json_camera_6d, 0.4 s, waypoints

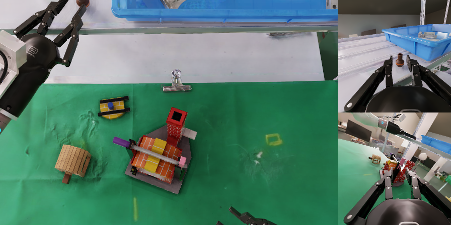R 113 206 696, -76 -61 21, 59 -79 -17, 34. L -185 -206 698, 51 -83 19, 86 51 -7, 36. Camera 891, 0 -33 -94
{"right": {"position": [0.113, 0.206, 0.696], "rotation": [-0.271, 0.007, -0.963, 0.590, -0.789, -0.172], "gripper": 0.034}, "left": {"position": [-0.185, -0.206, 0.698], "rotation": [0.040, -0.203, -0.978, 0.856, 0.512, -0.071], "gripper": 0.036}}

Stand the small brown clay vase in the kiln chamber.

{"right": {"position": [0.113, 0.206, 0.696], "rotation": [-0.275, 0.007, -0.961, 0.585, -0.792, -0.173], "gripper": 0.034}, "left": {"position": [-0.178, -0.215, 0.701], "rotation": [0.035, -0.200, -0.979, 0.857, 0.509, -0.074], "gripper": 0.037}}
